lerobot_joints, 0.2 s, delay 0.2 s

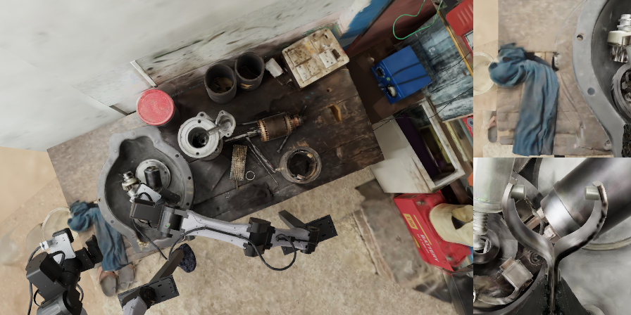R joints 56 135 138 -74 8 15, 308 115 160, 28 19 -94, 63 -78 3, 5. L joints 11 75 99 -85 5 10, 268 347 323, 48 0 -88, -1 -100 -1, 93. Camera 292 -147 1404, 5 -1 -100, -35 -94 0
{"right_j1.pos": 56.1, "right_j2.pos": 134.6, "right_j3.pos": 137.7, "right_j4.pos": -74.1, "right_j5.pos": 7.6, "right_j6.pos": 15.5, "right_grip.pos": 5, "left_j1.pos": 11.0, "left_j2.pos": 75.2, "left_j3.pos": 99.0, "left_j4.pos": -85.0, "left_j5.pos": 5.5, "left_j6.pos": 9.9, "left_grip.pos": 99}

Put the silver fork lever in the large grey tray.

{"right_j1.pos": 56.4, "right_j2.pos": 135.2, "right_j3.pos": 135.4, "right_j4.pos": -69.0, "right_j5.pos": 5.3, "right_j6.pos": 14.3, "right_grip.pos": 22, "left_j1.pos": 11.0, "left_j2.pos": 75.2, "left_j3.pos": 99.0, "left_j4.pos": -85.0, "left_j5.pos": 5.5, "left_j6.pos": 9.9, "left_grip.pos": 99}
